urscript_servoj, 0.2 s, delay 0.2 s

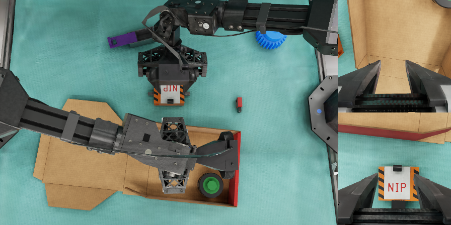R joints -19 31 -8 29 79 -117, 51 -12 90, -50 -1 -87, 1 100 -1, 51. L joints -15 31 -14 7 75 -18, -102 -9 94, 13 1 -99, -99 -1 -13, 35. Camera -160 13 786, 22 -2 -98, -1 -100 2
servoj([-0.3279, 0.5485, -0.1390, 0.5061, 1.3728, -2.0407]) # right
rq_move(58) # right
servoj([-0.2684, 0.5498, -0.2519, 0.1269, 1.3114, -0.3055]) # left
rq_move(118) # left

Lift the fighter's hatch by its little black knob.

servoj([-0.3225, 0.5597, -0.1286, 0.5092, 1.3534, -2.0467]) # right
rq_move(130) # right
servoj([-0.2689, 0.5498, -0.2568, 0.1272, 1.3101, -0.3045]) # left
